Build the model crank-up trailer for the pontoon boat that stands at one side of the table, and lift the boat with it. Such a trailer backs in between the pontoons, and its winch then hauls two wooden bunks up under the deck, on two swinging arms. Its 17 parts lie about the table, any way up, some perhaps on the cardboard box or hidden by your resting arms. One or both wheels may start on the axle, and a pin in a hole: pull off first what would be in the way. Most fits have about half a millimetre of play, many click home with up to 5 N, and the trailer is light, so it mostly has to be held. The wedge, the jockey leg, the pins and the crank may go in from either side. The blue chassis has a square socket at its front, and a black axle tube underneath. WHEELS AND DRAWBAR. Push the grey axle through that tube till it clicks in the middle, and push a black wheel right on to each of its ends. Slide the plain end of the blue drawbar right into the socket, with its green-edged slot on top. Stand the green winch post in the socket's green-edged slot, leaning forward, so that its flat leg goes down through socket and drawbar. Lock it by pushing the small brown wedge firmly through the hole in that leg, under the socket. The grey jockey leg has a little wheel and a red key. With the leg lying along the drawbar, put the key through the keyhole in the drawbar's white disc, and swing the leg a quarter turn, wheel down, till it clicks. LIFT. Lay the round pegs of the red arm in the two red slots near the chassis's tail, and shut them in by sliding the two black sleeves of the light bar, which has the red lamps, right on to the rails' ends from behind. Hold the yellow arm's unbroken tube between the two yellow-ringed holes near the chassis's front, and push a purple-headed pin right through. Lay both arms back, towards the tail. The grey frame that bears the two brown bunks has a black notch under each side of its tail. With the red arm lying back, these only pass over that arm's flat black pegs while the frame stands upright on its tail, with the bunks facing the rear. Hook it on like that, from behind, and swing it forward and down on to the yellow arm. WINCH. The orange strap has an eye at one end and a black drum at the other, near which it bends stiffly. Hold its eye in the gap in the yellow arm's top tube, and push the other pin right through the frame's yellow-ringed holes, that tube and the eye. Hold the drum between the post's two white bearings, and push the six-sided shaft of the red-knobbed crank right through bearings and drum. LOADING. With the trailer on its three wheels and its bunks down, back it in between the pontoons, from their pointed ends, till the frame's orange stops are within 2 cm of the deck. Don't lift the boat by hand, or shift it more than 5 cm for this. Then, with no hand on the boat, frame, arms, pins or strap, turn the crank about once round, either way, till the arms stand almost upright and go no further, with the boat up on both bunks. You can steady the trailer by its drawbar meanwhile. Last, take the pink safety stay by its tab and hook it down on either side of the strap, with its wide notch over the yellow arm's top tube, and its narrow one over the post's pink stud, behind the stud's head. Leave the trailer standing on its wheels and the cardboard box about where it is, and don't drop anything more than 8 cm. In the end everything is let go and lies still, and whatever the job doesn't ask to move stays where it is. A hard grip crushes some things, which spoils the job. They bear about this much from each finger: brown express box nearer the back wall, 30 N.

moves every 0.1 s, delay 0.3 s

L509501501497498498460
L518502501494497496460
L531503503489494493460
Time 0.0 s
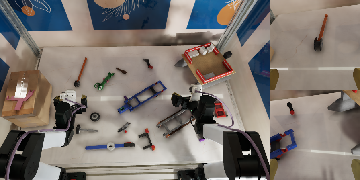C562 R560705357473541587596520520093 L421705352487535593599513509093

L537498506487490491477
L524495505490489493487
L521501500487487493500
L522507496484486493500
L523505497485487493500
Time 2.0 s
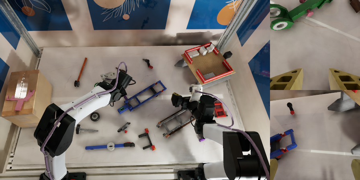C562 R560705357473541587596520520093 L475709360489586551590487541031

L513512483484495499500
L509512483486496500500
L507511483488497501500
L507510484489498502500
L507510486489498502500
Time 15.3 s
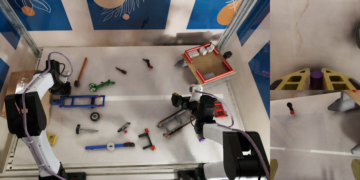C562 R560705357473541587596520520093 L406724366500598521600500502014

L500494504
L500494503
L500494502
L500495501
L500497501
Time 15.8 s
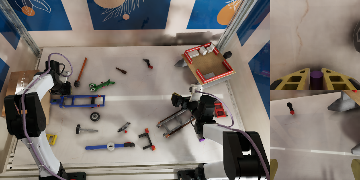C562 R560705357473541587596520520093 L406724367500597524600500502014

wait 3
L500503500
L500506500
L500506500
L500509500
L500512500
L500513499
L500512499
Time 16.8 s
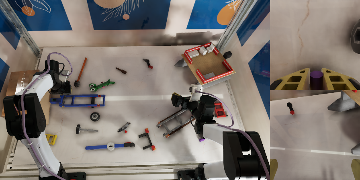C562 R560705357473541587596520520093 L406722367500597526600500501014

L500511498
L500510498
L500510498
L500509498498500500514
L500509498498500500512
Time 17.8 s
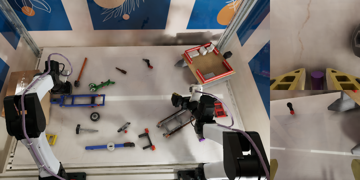C562 R560705357473541587596520520093 L406723368500596528600500501025

L500505497
L500505497
L501505497
L500506497
L500506497
L500506497
L500505497
L500505497
L501505497
L501505497
L500506497
L500505497
L500495494
L501486492
L501475489
L500464486
L501463486493500500500
L500461491489500500500
L500463498487500501506
L500477497482500501506
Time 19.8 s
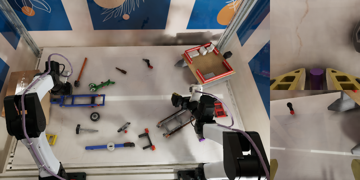C562 R560705357473541587596520520093 L406723366500597524600499501025

L502493486478500500500
L501499478477500501500
L502493477483500501500
L501487482490500502500
L501484486494500502500
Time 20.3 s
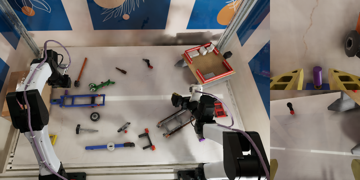C562 R560705357473541587596520520093 L405716370502599512600498502030

L501485490496500502500
L501485493498500502500
L501485495
L501486496
L502488497
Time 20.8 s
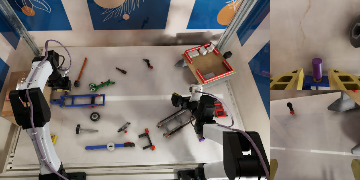C562 R560705357473541587596520520093 L405718366502600501600498502030

L502490498
L501492499
L500492501
L500492502
L500492502
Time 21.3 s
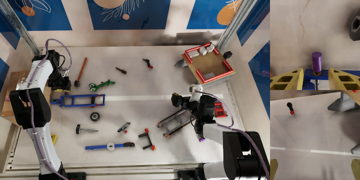C562 R560705357473541587596520520093 L406716365501600498600500502030

L500494502
L500497501
hold
L500502501
L500502500
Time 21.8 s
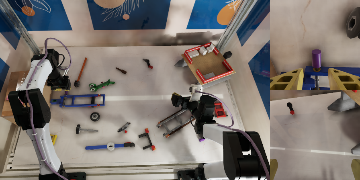C562 R560705357473541587596520520093 L406714365500600500600500502030

L500502500
L500502500
L500502501
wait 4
L501500498499501500500
L502499496
L502499495
L502499495
L502499495
L501499495
L501499495
L501499495
L501499496
L501499498
hold
hold
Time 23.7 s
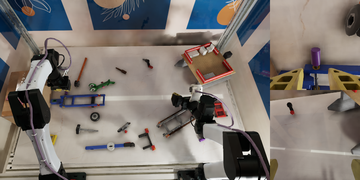C562 R560705357473541587596520520093 L406714364500600500600500502030

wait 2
L499508500
L499516500
L499515500
L499517505
L498517510504500501500
L498518511504500501500
L498518511504500501500
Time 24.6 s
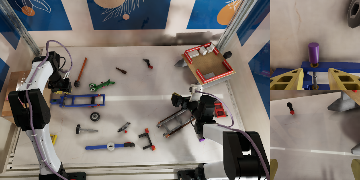C562 R560705357473541587596520520093 L407716361501600496600499502030

L498515512504500501500
L498516511503500500500
L498517509
L498520508
L499521507
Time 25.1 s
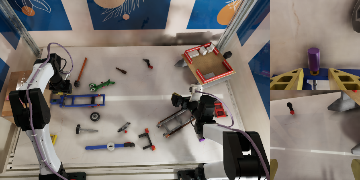C562 R560705357473541587596520520093 L406719362500600497600500502030

L498519508
L499517508
L499516507
L499516507
L499516506
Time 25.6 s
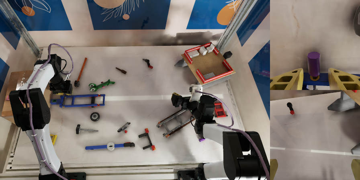C562 R560705357473541587596520520093 L406720362500600499600500502030

L499516506
L499516505
L499514502
L500510500
L499503500
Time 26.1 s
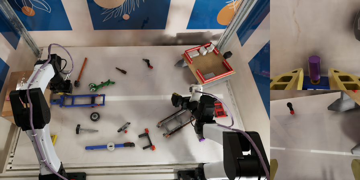C562 R560705357473541587596520520093 L406721363500600500600500502030

hold
hold
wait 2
L499501499500501500469
L500501500500501500469
L500501500500500500487
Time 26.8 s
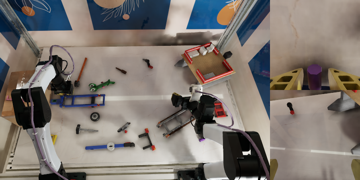C562 R560705357473541587596520520093 L406724364500600499600500502030

L500501499500500500487
L500501499500500500487
L501494498
L501486498
L500480498
L500473499
L500474499
L500475499
L500477499
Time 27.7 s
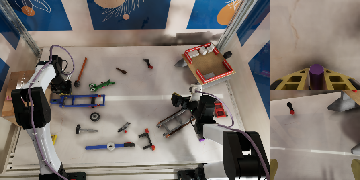C562 R560705357473541587596520520093 L406724364500600499600500501014

L500478499
L500478499
L500479500
L500481500
L500484499
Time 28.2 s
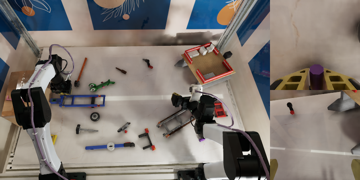C562 R560705357473541587596520520093 L406723364500600499600500501013

L500487499
L500489500
L500491501
L500495502
L500499502
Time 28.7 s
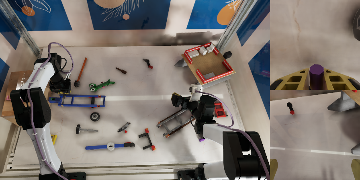C562 R560705357473541587596520520093 L406720363500600498600500501013

hold
L500502501
L500502501
L500502501
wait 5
R495500500497502501488 L511500500
R490501499494505503488 L523499499501500499490
R482502498488508505494 L536498498501499498490
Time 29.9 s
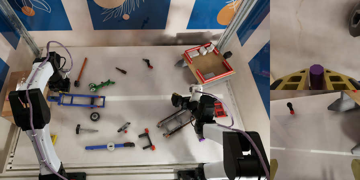C562 R560705357473541587596520520093 L406717363500600499600500501013

R479498500485511507500 L547497496501499496490
R478494501483515508500 L551496497501498494490
R479497499481518508500 L551497497502496493490
R479503495477520508500 L551499497501495491490
R481507492475521508500 L552500497501494490490
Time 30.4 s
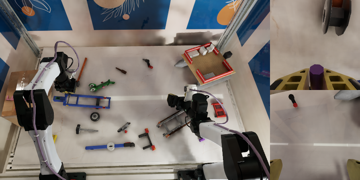C562 R552707356474549583595526514082 L416717363500600499600500498013

R483508491475522508500 L553501498501493488490
R483513490473521507500 L554501498501493486490
R482518487472521507500 L554501498501492484490
R482518486471520506500 L555501498502492483490
R481516484472520506500 L556501497502491482490
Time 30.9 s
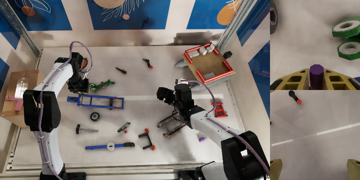C562 R539703357480565574592539491082 L434716362507600499600493500013

R480514484472519506500 L557501497502490481490
R480513483472519505500 L555500497503488481490
R480513481472519505500 L552500496504486481490
R478513480471518506500 L549500496504485481490
R477513477471517506500 L548499498505485481490
